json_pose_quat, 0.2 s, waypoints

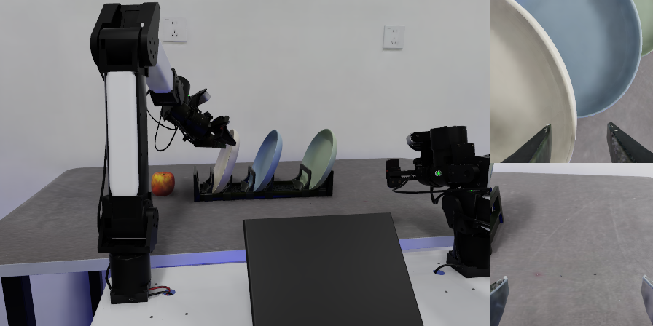R 238 -310 121, 96 -11 -24, -10 -99 6, 85. L 406 103 167, 35 -76 -55, -73 -59 34, 35. Camera -563 201 346, 96 -14 -23, -15 -99 0
{"right": {"position": [0.238, -0.310, 0.121], "rotation": [0.054, 0.788, -0.024, 0.613], "gripper": 0.085}, "left": {"position": [0.406, 0.103, 0.167], "rotation": [0.333, 0.825, -0.306, 0.339], "gripper": 0.035}}

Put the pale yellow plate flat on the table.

{"left": {"position": [0.413, 0.097, 0.160], "rotation": [0.330, 0.828, -0.300, 0.341], "gripper": 0.034}}
